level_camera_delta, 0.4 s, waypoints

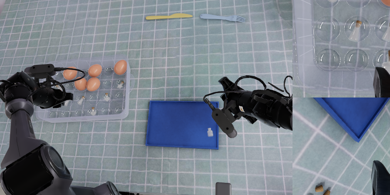R 67 785 320, -33 82 47, -51 -57 64, 13. L -437 752 339, -4 97 22, 100 5 -1, 14. Camera 863, -19 90 39, 98 21 0

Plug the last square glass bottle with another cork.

R528504516483526496500 L462516493487501494494
